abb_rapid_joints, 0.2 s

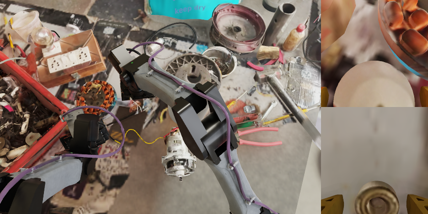R joints 36 136 110 -48 8 30, 433 60 14, 29 6 -95, 9 -100 -3, 54. L joints -12 84 20 13 -25 -27, 306 235 13, 66 29 -69, 40 -92 0, 81. Camera -5 -9 784, 44 -1 -90, -5 -100 -2
T_ROB_R: MoveAbsJ [36.1,136.1,109.8,-48.0,7.5,30.3], vmax, fine, tool0;
T_ROB_R: g_MoveTo 53.8;
T_ROB_L: MoveAbsJ [-12.4,83.8,20.2,13.5,-24.8,-26.9], vmax, fine, tool0;
T_ROB_L: g_MoveTo 80.7;

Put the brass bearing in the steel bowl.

T_ROB_R: MoveAbsJ [36.1,136.2,109.6,-48.0,7.5,30.3], vmax, fine, tool0;
T_ROB_R: g_MoveTo 50.0;
T_ROB_L: MoveAbsJ [-12.1,83.8,20.2,12.6,-24.1,-26.4], vmax, fine, tool0;
T_ROB_L: g_MoveTo 77.2;
